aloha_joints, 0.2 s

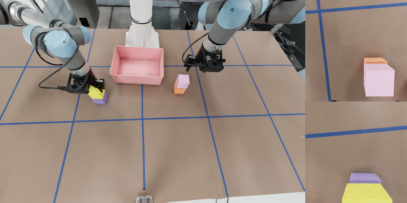R joints 40 -66 104 -92 117 64, 457 -255 110, -1 -1 -100, -9 -100 1, 58. L joints -44 -113 -118 -72 -124 -50, 404 277 198, -10 1 -99, -8 -100 0, 87. Camera 801 8 698, -41 7 -91, 5 100 5
[-0.760, -1.974, -2.055, -1.264, -2.157, -0.879, 0.99, 0.701, -1.146, 1.819, -1.611, 2.036, 1.118, 0.67]

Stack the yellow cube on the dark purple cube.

[-0.760, -1.974, -2.055, -1.264, -2.157, -0.879, 1.00, 0.704, -1.147, 1.815, -1.608, 2.038, 1.116, 0.20]
